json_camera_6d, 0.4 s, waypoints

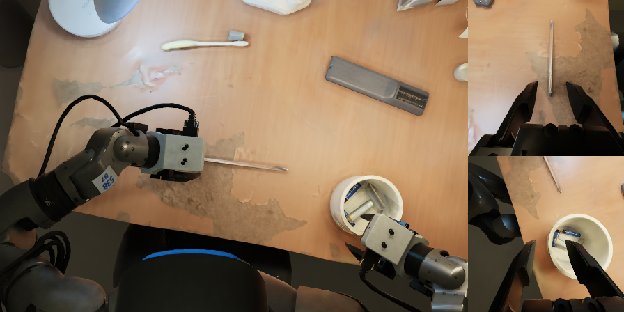R 196 120 787, -56 -24 79, 51 -86 10, 46. L -62 5 822, 61 11 78, -10 99 -6, 45. Camera 852, 7 -6 -100
{"right": {"position": [0.196, 0.120, 0.787], "rotation": [-0.653, -0.457, -0.603, 0.506, -0.857, 0.101], "gripper": 0.046}, "left": {"position": [-0.062, 0.005, 0.822], "rotation": [0.783, 0.043, -0.620, -0.101, 0.993, -0.058], "gripper": 0.045}}

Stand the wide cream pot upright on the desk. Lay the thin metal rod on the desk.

{"right": {"position": [0.237, 0.138, 0.750], "rotation": [-0.590, -0.417, -0.691, 0.503, -0.859, 0.089], "gripper": 0.082}, "left": {"position": [-0.099, -0.002, 0.778], "rotation": [0.696, 0.044, -0.717, -0.111, 0.993, -0.046], "gripper": 0.082}}
